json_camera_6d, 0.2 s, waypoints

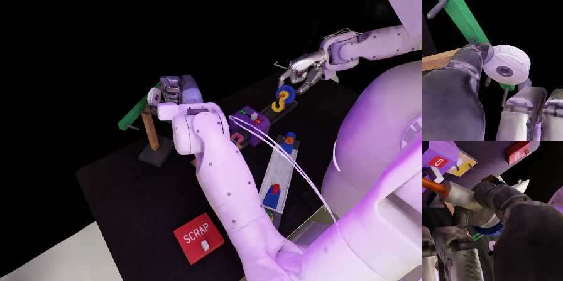R 263 -161 820, -37 90 24, 80 44 -41, 14, tips -52 -84 193, -48 -103 193, -28 -77 100, -9 -79 93, 10 -87 83. L -146 -116 637, -91 -21 37, 34 -87 36, 43, tips -53 71 198, -53 127 200, -23 75 103, -3 77 97, 16 85 87. Camera 703, -1 -66 -75
{"right": {"position": [0.263, -0.161, 0.820], "rotation": [0.471, -0.037, 0.882, 0.801, 0.436, -0.409], "gripper": 0.014, "thumb": [-0.052, -0.084, 0.193], "index": [-0.048, -0.103, 0.193], "middle": [-0.028, -0.077, 0.100], "ring": [-0.009, -0.079, 0.093], "little": [0.010, -0.087, 0.083]}, "left": {"position": [-0.146, -0.116, 0.637], "rotation": [-0.245, -0.447, -0.860, 0.341, -0.870, 0.355], "gripper": 0.043, "thumb": [-0.053, 0.071, 0.198], "index": [-0.053, 0.127, 0.200], "middle": [-0.023, 0.075, 0.103], "ring": [-0.003, 0.077, 0.097], "little": [0.016, 0.085, 0.087]}}

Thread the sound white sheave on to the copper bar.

{"right": {"position": [0.263, -0.161, 0.821], "rotation": [0.470, -0.037, 0.882, 0.801, 0.437, -0.409], "gripper": 0.000, "thumb": [-0.052, -0.084, 0.193], "index": [-0.047, -0.103, 0.193], "middle": [-0.028, -0.077, 0.100], "ring": [-0.009, -0.079, 0.093], "little": [0.010, -0.087, 0.083]}, "left": {"position": [-0.144, -0.125, 0.638], "rotation": [-0.164, -0.498, -0.851, 0.373, -0.830, 0.414], "gripper": 0.000, "thumb": [-0.053, 0.071, 0.198], "index": [-0.053, 0.127, 0.200], "middle": [-0.023, 0.075, 0.103], "ring": [-0.003, 0.077, 0.097], "little": [0.016, 0.085, 0.087]}}
